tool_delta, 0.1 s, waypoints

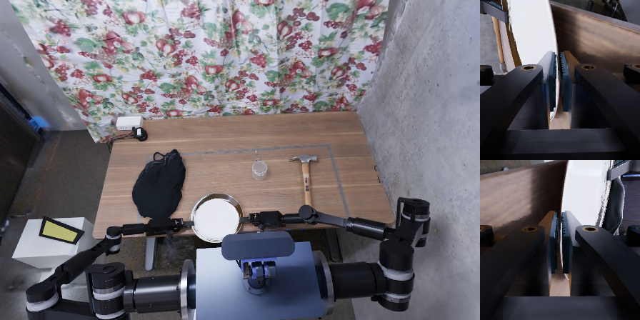R 4 1358 519, -86 49 16, -48 -87 9, 3. L -250 1360 501, 83 49 26, -47 87 -15, 4. Camera 1384, -1 84 54, 100 1 0

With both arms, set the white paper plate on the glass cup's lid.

R500517490499499500497 L500483490501499501496
